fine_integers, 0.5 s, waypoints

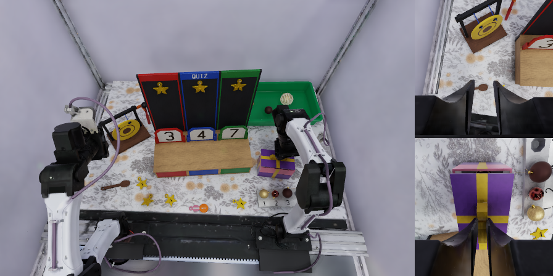R 293 -303 129, -5 -36 -93, -100 8 2, 13. L 226 338 304, 81 12 -58, 14 -99 -1, 28. Camera -148 -20 999, 51 1 -86, 4 -100 1
29260,-30278,12935,19259,-20772,3438,1297,22584,33829,30359,-27225,-1894,-14101,2844

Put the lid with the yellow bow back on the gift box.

29168,-30568,13031,19408,-20893,3588,0,22608,33852,30361,-27213,-1891,-14116,2838
